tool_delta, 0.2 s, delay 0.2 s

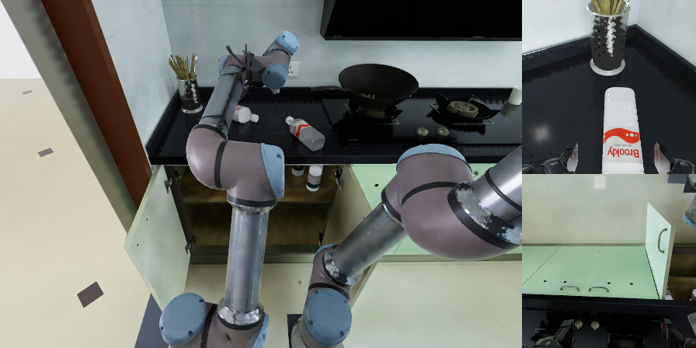R 539 186 411, 10 87 49, -99 10 3, 88. L -78 464 1013, -55 77 33, 49 -2 87, 80. Camera 583, 1 66 75, 100 -1 0

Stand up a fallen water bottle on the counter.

R500500500500500500501 L507510505503500501501
